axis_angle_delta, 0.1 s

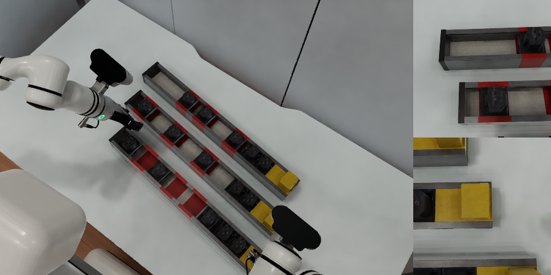R 281 -265 81, 13 -3 -99, -14 -99 1, 47. L 386 207 109, 38 -6 -92, -15 -99 0, 50. Camera 135 -207 990, 33 24 -91, 58 -81 0

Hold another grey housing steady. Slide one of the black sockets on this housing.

right position: 1.4 0.8 2.8; rotation: 0.37 -0.93 0.06 1.7; gripper: 5.0
left position: 4.6 1.6 -0.1; rotation: -0.11 -0.99 0.10 5.4; gripper: 5.1
